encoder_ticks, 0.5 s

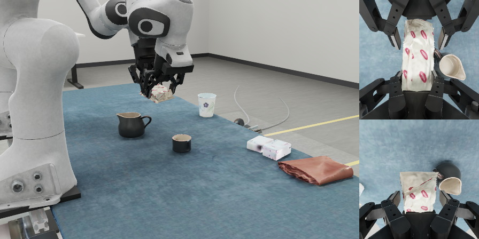R joints 25 -3 -5 -149 46 147 26, 409 -49 141, 0 42 -91, -100 0 0, 73. L joints -26 -1 -1 -147 -38 150 52, 411 14 142, 0 -35 -94, -100 0 0, 45. Camera -118 -1101 427, 47 83 -30, 87 -50 0
2334,2018,1996,349,2572,3718,2346,73,1756,2037,2042,374,1612,3753,2634,45

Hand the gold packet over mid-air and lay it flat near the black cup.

2335,2023,1996,353,2575,3719,2345,6,1756,2038,2042,373,1612,3756,2634,6
